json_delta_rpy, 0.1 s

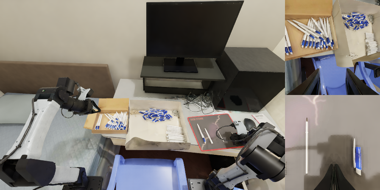R 255 -544 30, 47 3 -88, 11 -99 3, 3. L 285 266 269, 34 -45 -82, -15 -89 43, 39. Camera -105 -14 791, 70 4 -72, 3 -100 -3

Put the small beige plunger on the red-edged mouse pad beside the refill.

{"right": {"position": {"x": -0.1, "y": 0.5, "z": -0.3}, "grip": 0.00}}
